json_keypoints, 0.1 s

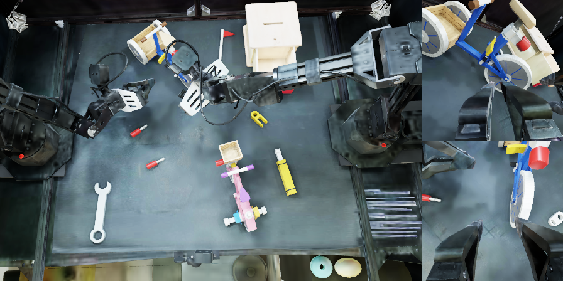R 112 27 118, 42 49 -76, 77 -64 2, 43. L 144 133 103, 73 -61 -31, -32 -71 62, 6. Camera -290 -27 914, 30 0 -95, -3 -100 -1
{"right": {"points": [61.2, -31.6, 209.8, 87.9, 47.1, 117.7, 136.3, 6.7, 118.8]}, "left": {"points": [56.2, 205.5, 140.7, 139.7, 123.3, 111.4, 148.2, 142.0, 95.0]}}

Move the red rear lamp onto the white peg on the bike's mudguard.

{"right": {"points": [86.1, -28.3, 237.2, 119.5, 52.0, 149.0, 164.5, 9.8, 149.1]}, "left": {"points": [57.9, 180.8, 138.6, 151.3, 107.7, 116.1, 157.9, 126.0, 99.1]}}
